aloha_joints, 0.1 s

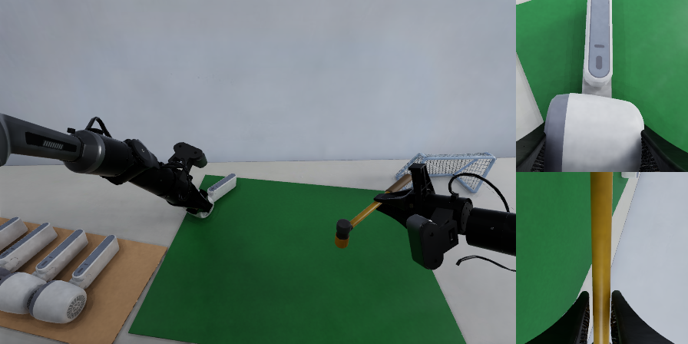R joints -20 106 -34 -71 -57 -71, 383 -236 132, 69 57 -44, 30 32 90, 13. L joints -3 117 -71 -38 21 56, 471 153 44, 47 -31 -83, -55 -84 -1, 52. Camera 11 5 470, 81 1 -59, 2 -100 2
[-0.056, 2.034, -1.247, -0.670, 0.370, 0.973, 0.52, -0.356, 1.853, -0.586, -1.235, -1.003, -1.234, 0.13]

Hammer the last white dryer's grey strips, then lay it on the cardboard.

[-0.059, 1.981, -1.237, -0.652, 0.454, 1.021, 0.47, -0.356, 1.853, -0.586, -1.235, -1.003, -1.234, 0.00]
